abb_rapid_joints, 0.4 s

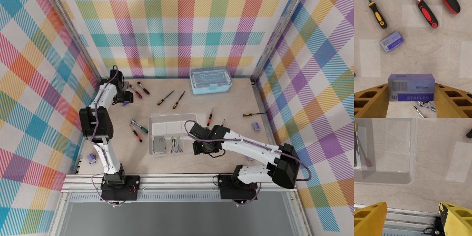R joints 58 73 55 -64 8 48, 142 -129 123, 19 3 -98, 14 -99 -1, 64. L joints 2 113 96 -54 2 1, 454 317 123, 32 -2 -95, 1 -100 2, 50. Camera -162 6 950, 51 0 -86, 0 -100 -1
T_ROB_R: MoveAbsJ [58.2,72.8,55.0,-64.5,8.2,48.4], vmax, fine, tool0;
T_ROB_R: g_MoveTo 64.2;
T_ROB_L: MoveAbsJ [2.2,113.4,96.4,-53.9,1.7,0.7], vmax, fine, tool0;
T_ROB_L: g_MoveTo 49.5;

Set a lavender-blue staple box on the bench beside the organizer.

T_ROB_R: MoveAbsJ [53.5,55.5,41.7,-65.0,10.1,42.2], vmax, fine, tool0;
T_ROB_R: g_MoveTo 75.6;
T_ROB_L: MoveAbsJ [-13.1,91.0,69.7,-51.6,-1.4,-18.3], vmax, fine, tool0;
T_ROB_L: g_MoveTo 39.2;
